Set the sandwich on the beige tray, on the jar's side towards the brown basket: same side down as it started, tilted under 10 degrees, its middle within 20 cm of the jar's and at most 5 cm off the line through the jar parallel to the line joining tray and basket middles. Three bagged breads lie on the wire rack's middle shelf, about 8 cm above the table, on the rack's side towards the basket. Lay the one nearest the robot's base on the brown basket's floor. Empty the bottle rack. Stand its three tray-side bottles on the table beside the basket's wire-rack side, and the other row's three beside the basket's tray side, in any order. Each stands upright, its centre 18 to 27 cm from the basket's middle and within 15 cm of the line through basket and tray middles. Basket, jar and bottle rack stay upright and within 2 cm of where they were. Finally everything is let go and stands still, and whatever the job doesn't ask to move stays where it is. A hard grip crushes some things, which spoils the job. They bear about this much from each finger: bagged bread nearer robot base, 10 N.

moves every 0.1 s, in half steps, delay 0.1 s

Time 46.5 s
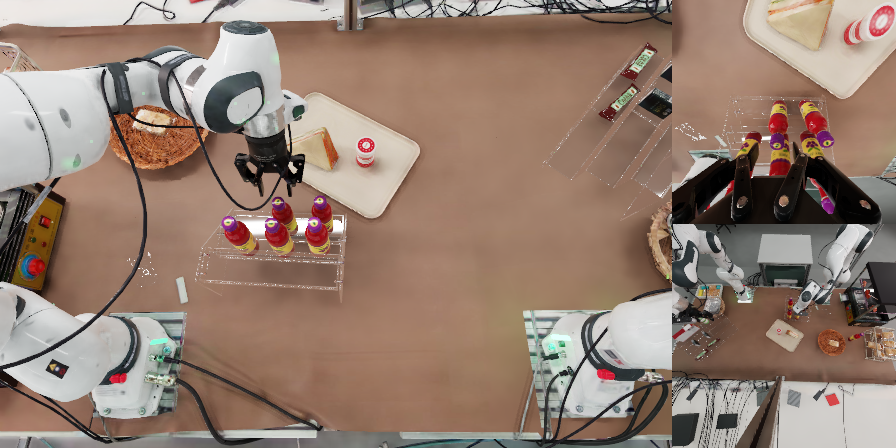C570 R462701338500594465600500500058e392584280

R504510496
R500506498
hold
hold
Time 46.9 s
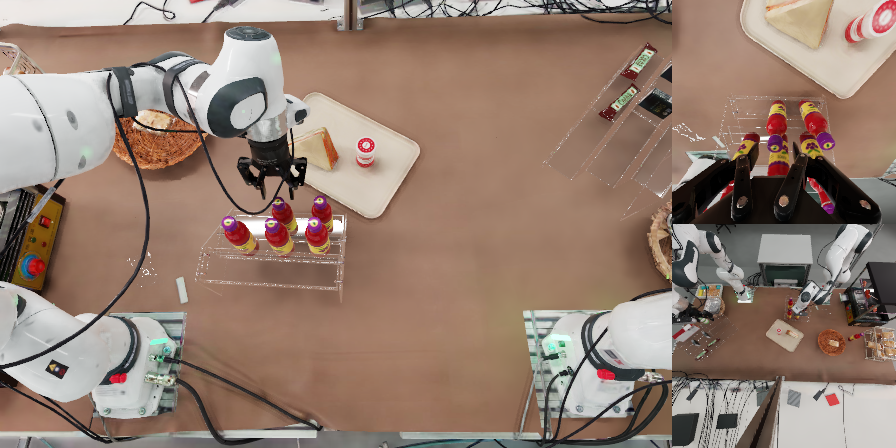C570 R462702338500594465600500500058e392584280

hold
R500510496
R498520494
R498526492
R498520496
R498512496
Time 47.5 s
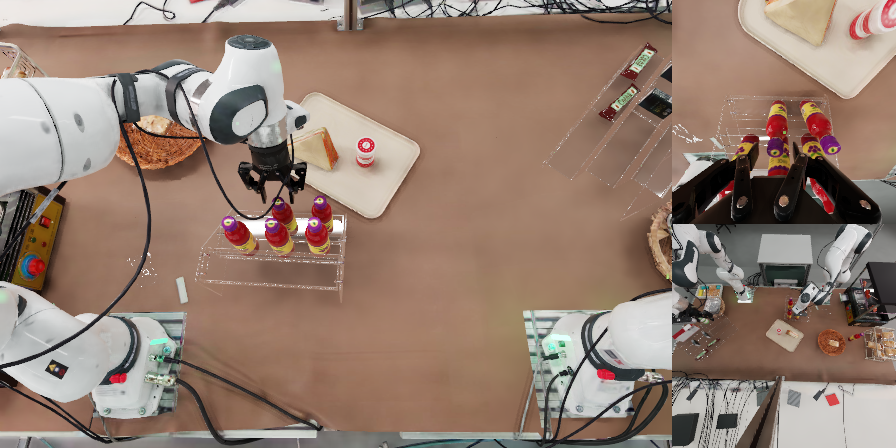C570 R462706337500594465600500500058e393585281

R500508498
R500510496
R500512496
R500514494
